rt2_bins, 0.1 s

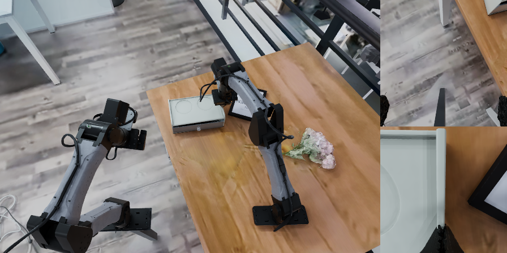R 474 -116 88, 12 1 -99, 14 -99 1, 3. L 238 248 220, 39 -5 -92, -15 -99 -1, 94. Camera -143 29 952, 51 0 -86, -2 -100 -2

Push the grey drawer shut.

0 127 128 127 128 128 128 255 129 130 128 128 128 127 0
